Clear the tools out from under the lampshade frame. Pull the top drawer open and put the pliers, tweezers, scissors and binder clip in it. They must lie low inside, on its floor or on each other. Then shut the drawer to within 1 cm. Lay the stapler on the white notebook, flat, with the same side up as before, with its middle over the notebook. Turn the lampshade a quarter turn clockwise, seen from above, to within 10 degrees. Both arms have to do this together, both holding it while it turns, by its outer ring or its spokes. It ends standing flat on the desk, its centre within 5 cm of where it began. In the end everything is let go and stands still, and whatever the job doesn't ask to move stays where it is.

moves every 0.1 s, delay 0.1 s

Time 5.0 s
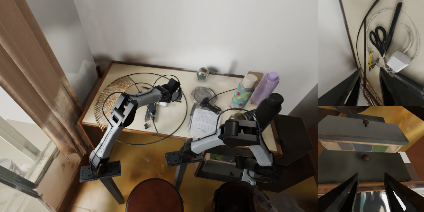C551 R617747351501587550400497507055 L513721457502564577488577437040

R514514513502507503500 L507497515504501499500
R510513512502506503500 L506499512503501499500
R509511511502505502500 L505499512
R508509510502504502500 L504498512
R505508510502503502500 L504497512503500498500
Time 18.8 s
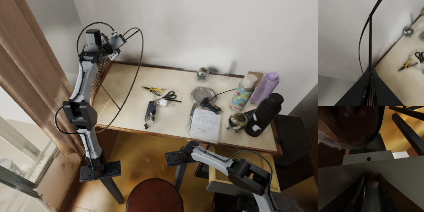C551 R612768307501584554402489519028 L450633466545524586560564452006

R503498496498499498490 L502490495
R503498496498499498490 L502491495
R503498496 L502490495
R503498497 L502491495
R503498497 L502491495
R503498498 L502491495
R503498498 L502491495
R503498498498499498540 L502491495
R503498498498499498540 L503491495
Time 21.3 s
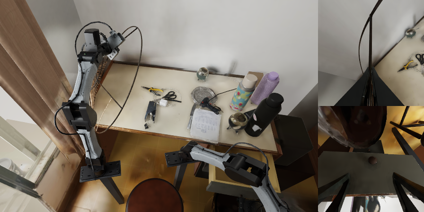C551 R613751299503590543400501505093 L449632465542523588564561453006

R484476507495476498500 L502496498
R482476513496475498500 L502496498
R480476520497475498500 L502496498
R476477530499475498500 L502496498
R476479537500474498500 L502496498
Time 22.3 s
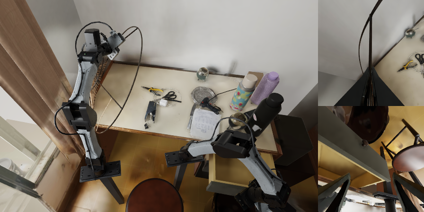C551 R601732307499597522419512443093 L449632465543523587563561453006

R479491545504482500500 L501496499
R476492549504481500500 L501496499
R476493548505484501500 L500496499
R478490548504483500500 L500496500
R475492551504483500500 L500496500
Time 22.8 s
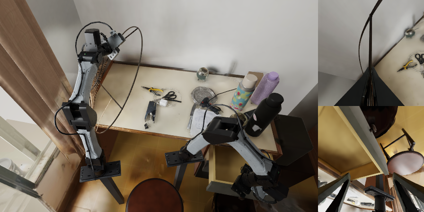C551 R596726318500598518437514424093 L450632465543523587563561453006

R475494550505484501500 L500496500
R474493550504484501500 L500497500
R472494552505483502500 L500497500
R471495551505484503500 L500497500
R470495550505484503500 L500497500
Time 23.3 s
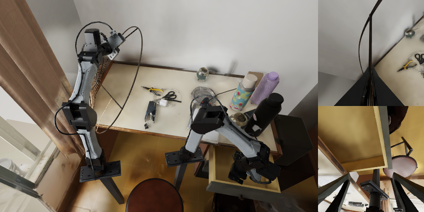C551 R591720331503599515458515411093 L450632465543523587563561453006

R465496552505484504500 L500497500
R465497550505485504500 L500497500
R464497549505485504500 L500497500
R462498550504484505500 L500497500
R462500547504485506500 L500497500
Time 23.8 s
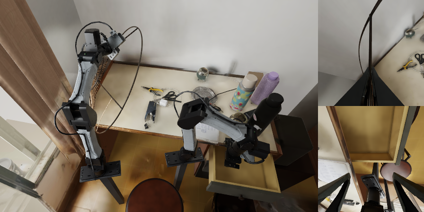C551 R585715346506599514481515403093 L450632465543523587563561453006

R460500545504486506500 L500497500
R458501544503486507500 L500498500
R458503542503488507500 L500497500
R457504540502489507500 L500497500
R453505539501489508500 L500498500
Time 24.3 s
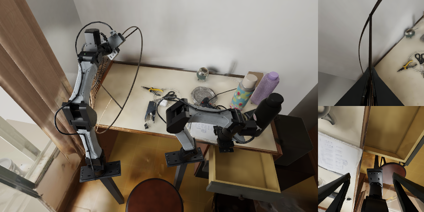C551 R577710361509598515510514402093 L450632465543523587563562453006

R453505535500490509500
R453506532499492509500
R452507530498492509500
R452508527497493510500
R451509524496493509500
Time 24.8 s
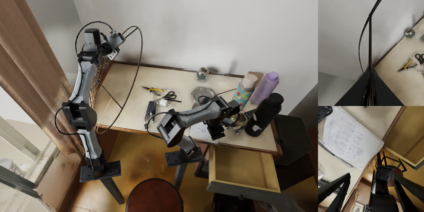C551 R566707377509598519536514408093 L450631465543523587563562453006

R451510522494493509500
R452509520493493508500
R454509519493494506500
R456508520493494505500
R458506521493494504500
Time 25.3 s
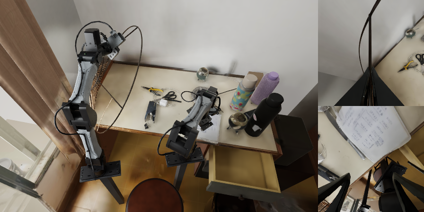C551 R551707390504598518557513419093 L450631465543522588563562453006

R470506510493500504500
R470508508493499503500
R465508511493496502500
R459508516493492501500
R469509508492496502500
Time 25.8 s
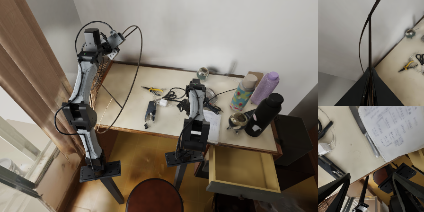C551 R539706400502598518569512429093 L450631465543522588563562454006

R469509506492496501500
R465510508492494500500
R459510513492491500500
R469511506492495500500
R469512505492495500500
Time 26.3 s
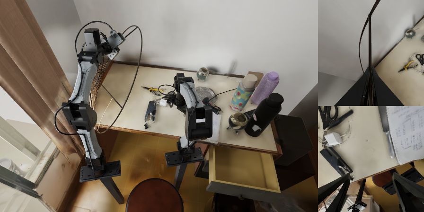C551 R526706410501599517580510440093 L450631465543522588563562454006

R466512506492493499500
R460513510492490499500
R469513503491493499500
R469514503492493498500
R466515506492491498500
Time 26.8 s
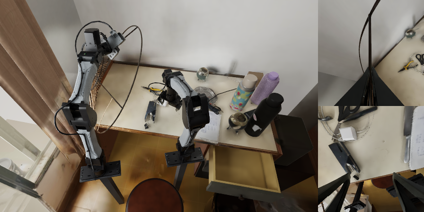C551 R515707419500599516588507452093 L450631465543522588563562454006

R460517509492488498500
R470516502491491498500
R470518501491490498500
R467519503492488497500
R464522504491486497500
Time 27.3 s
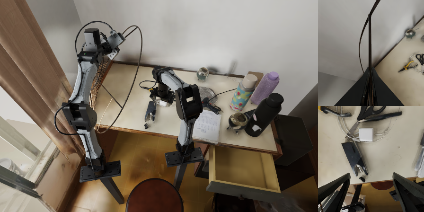C551 R503709428500599515594506465093 L450631465543522588563562454006

R470522499491489497500
R477525495492491497500
R481526491492493498500
R483527489492494497500
R486526487491495497500
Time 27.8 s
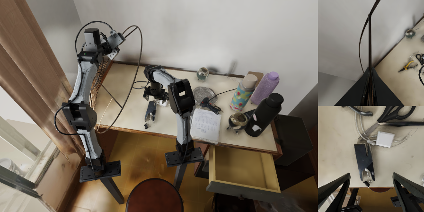C551 R494714434499599514598504478093 L450631465543522588563562453006

R487524486492496498500
R488522486492497498500
R489521485492497498500
R489521484492497498500
R489520484492497498500
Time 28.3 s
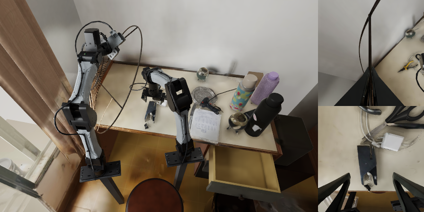C551 R491718436499599513599503483093 L450631465543522587563562453006

R489520484492497498500
R491519484492498498500
R493517482492499498500
R493514482492500498500
R494514482492500498500
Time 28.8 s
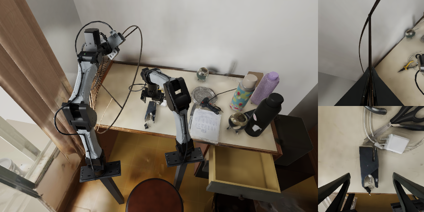C551 R489720437499599513599503486093 L450631465543522587563562453006

R494514482492500498500
R494515480492500498500
R494515480492500498500
R494515480492500498500
R495515480492500498500
R495515480492500498500
R497514482492501498500
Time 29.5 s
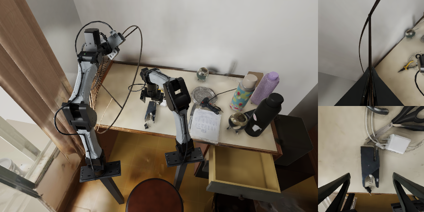C551 R488720437499599513599503487093 L450631465543522587563562453006

R498514483492501498500
R499514483492501498500
R498513483492501498500
R498512483492501498500
R498512483493501498500
R498511484493501498500
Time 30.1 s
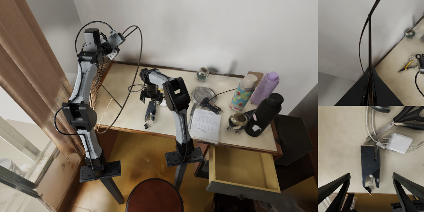C551 R488721436499599513599503487093 L450631465543522588563562453006

R499511483493501498500
R499511484493501498500
R499511484493501498500
R499511484493502498500
R499511484493502498500
R499511484493501498500
R499511484493501498500
R499511484493501498500
R498521478491503498500
R497529473489504497500
R498530473488504497500
R499533474488504497500
R500532477490504498500
R500532477491503498500
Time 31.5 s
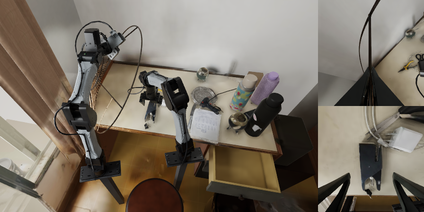C551 R487726435500599510599501486093 L450631465543522588563563453006

R500530476490503498500
R500527477491503498500
R500526477491503498500
R500525476491503498500
R500525476491502498500
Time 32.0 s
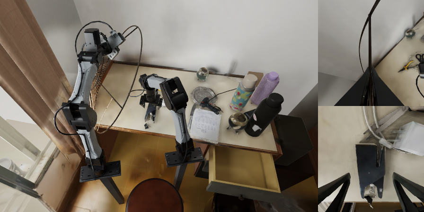C551 R487731435501599510599501486093 L450631465543522588563563453006

R500524476491502498500
R501522477491502498500
R501519477491503498500
R501517477491503498500
R501516478491503499500
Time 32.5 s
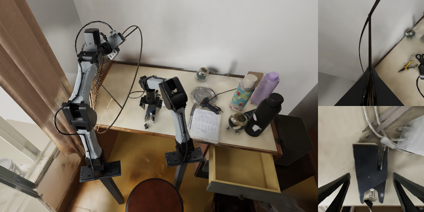C551 R487734435501600510599501486093 L450631465543522588563563453006

R501516478491502499500
R501516477491502499500
R501516477491502498500
R501515477491502498500
R501515478491502498500
R501515478491502499500
R501515478491502499500
R501515478491502499500
R501515478491502499500
R501515478491502499500
R500512481493502499500
R499507487495502499500
R500506489496501499500
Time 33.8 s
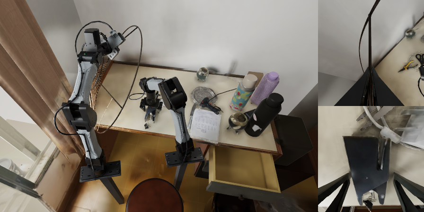C551 R487737432501600506599500484093 L450631465543522588563563453006

R500506490496500498500
R501506490497500498500
R500505491497500498492
R501506491497500498492
R501505492497500498484
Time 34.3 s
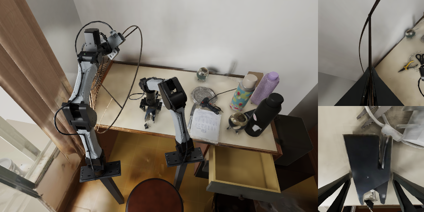C551 R487737432500600505599501483088 L450631465543522588563563453006

R502505492497500498484
R503505493497500498484
R503505493497500498484
R503505494498500498484
R504505494498500498484
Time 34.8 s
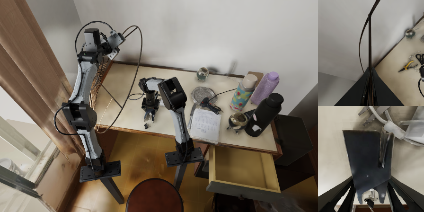C551 R486737431500600505599501483060 L450631465543522588563563453006

R504505494498500498484
R504505493497500498492
R504505493497500498492
R504505493497500498492
R504505493498500498490
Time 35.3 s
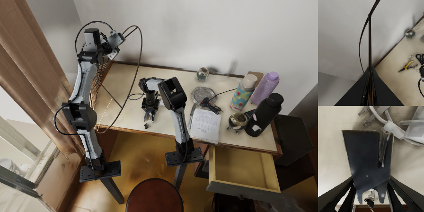C551 R486737431500600505599501483059 L450631465543522588563563453006

R504505494498500498490
R504505493497500498490
R505505492497500498490
R504505493497500498490
R504505493497500498490
R504505493498500498490
R504494492498500498490
R506483490497500498490
R514469488498498498490
R520456490500496500490
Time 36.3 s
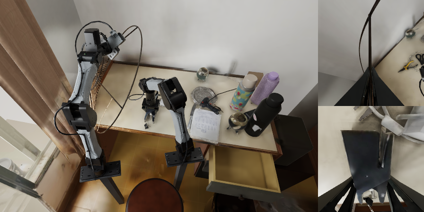C551 R488736429502600501599498483059 L450631465543522588563563453006

R528455496505493503490
R534457501508490506490
R541465498507488505490
R543475494505485503490
R544480492504484503490
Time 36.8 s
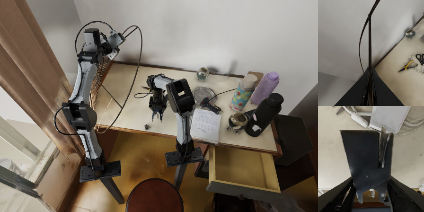C551 R500727425501600500600499490059 L450631465543522588563563453006

R544481492504483503490
R530482496505487503490
R529483495505486502490
R533486493505486502490
R541486491505486502490
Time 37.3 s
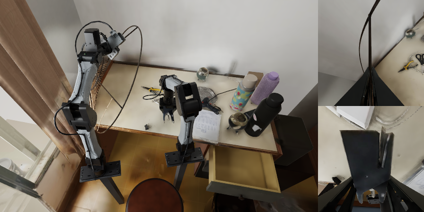C551 R515725421499600500600501504059 L450631465543522588563563453006

R530486495505489501490
R529487495505487501490
R533489492505486501490
R542489489505486500490
R530488494505488500490
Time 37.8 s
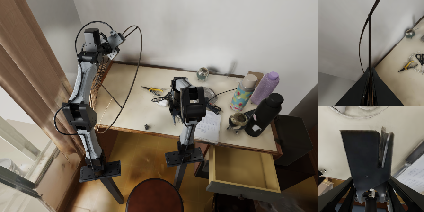C551 R529724417497600499599503514059 L450631465543522588563563453006

R530488495505487499490
R535489493504486499490
R543489489504486499490
R531488493505488499490
R531487492505486498490
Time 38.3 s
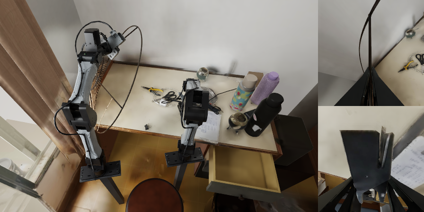C551 R543724413496600500597504524059 L450631465543522588563563453006

R535487492504486499490
R543486489504486499490
R530487492504488499490
R529488494504486498490
R534489494504486498490
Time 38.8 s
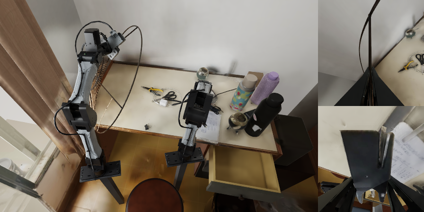C551 R556723409495600500594505534059 L450631465543522588563563453006

R542490492505487498490
R531490497504489498490
R524498500504489498490
R522505503504490497490
R522510502503492498490
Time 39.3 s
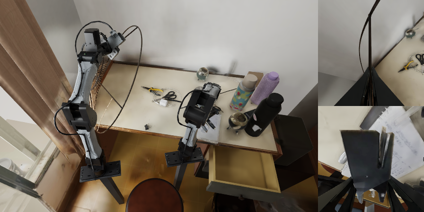C551 R567724406495600501590504544059 L450631465543522588563563453006

R517511496501494499490
R511509494500495499490
R508506496500496499490
R506506498501497499490
R506506498
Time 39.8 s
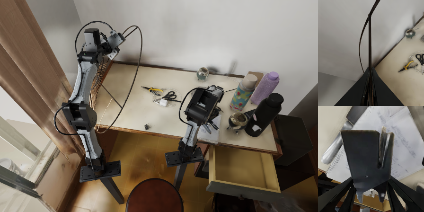C551 R572729406495600502587503549059 L450631465543522588563563453006

R505506497
R505506498
R505506499
R505504498
R504501498
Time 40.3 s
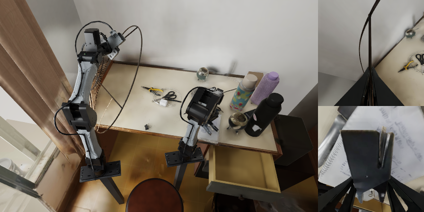C551 R573733406495600502587503549059 L450631465543522588563563453006

R504498499
R504498499
R504498499
R504498499
R504498499
R504498499
R503498499
R503498499
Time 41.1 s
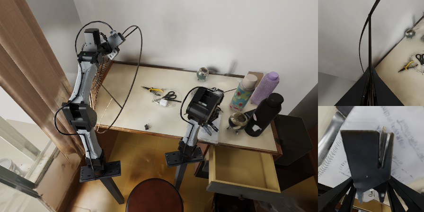C551 R573733405495600502586503550059 L450631465543522588563563453006

R502498499
R502498500
R502498500
R502498500
R502498500
R502498500
R502498500
R502498500
R501498500
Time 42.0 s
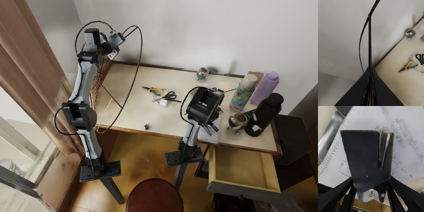C551 R573733405495600503587503550059 L450631465543522588563563453006

R500498500
R500498500
R500498501
R499498501
R500498501
R500498501
R500498501
R499498501500499499535
R500498501500499499535
R500498501500499499520
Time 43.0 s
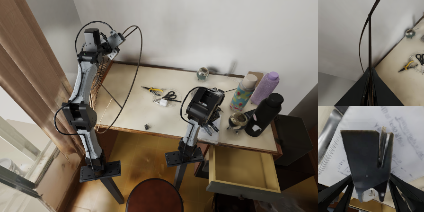C551 R574733405495600502587503550082 L450631465543522588563563453006

R499498501
R499498501
R499498501
R499498501
R499498501
R499484501
R499470501
R492456512502498500500
R486449526505496500500
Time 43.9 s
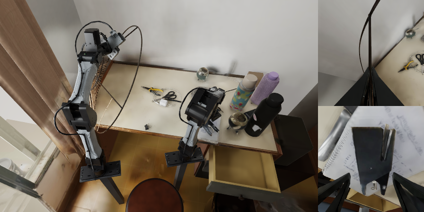C551 R573728404495600500587505550092 L450631465543522588563563453006

R475463534505495502500
R470478536505496503500
R465489534504496505500
R473495524502499505500
R473500524501499506500
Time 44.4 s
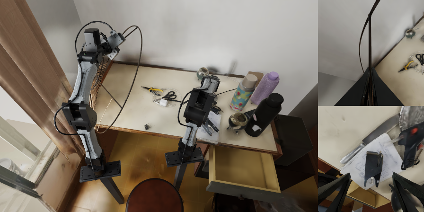C551 R564716415495600506581500559092 L450631465543522588563563453006

R469503527500498507500
R462504532501496507500
R471503525500499507500
R471503524500499507500
R469502529501498507500
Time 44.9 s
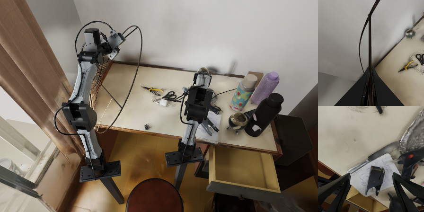C551 R555716423491599507577502564092 L450631465543522588563563453006

R461503533501496507500
R470503525501498506500
R471503525501498506500
R468502529502497506500
R461503535502496507500
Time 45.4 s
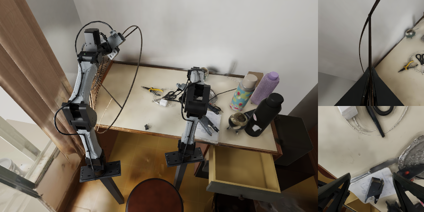C551 R545715432487599509572503569092 L450631465543522588563563453006

R469504526501498507500
R470504526501498507500
R467503529502497506500
R460503534502495507500
R468504524501497506500
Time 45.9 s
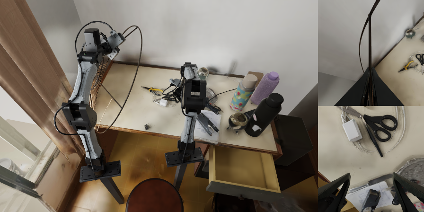C551 R535715443482598512567503574092 L450631465543522588563563453006

R469504524501497506500
R466503527501496506500
R459504533502495507500
R467506522500496506500
R468505522500497506500
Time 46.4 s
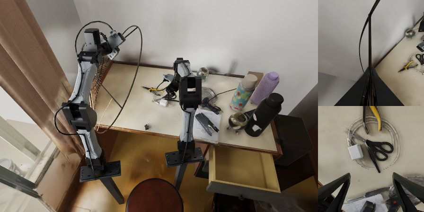C551 R524715453478596515561502579092 L450631465543522588563563453006

R465503526501496506500
R458504530502495507500
R466507519499496506500
R467507518499496506500
R464505523501496506500
